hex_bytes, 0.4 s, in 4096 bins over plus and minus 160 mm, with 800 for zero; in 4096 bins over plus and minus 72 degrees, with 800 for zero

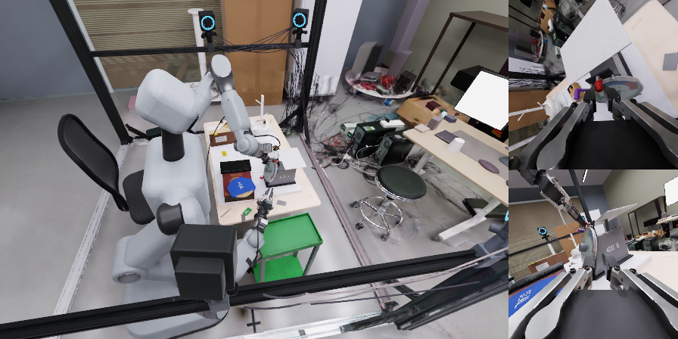R 98 975 819, 32 -13 94, 90 35 -26, 17. L 117 882 951, 47 75 47, -10 57 -82, 14. Camera 1070, 1 71 71, 100 -1 0

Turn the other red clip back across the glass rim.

800800800800800800D337F87F880162E7FD56BFFF
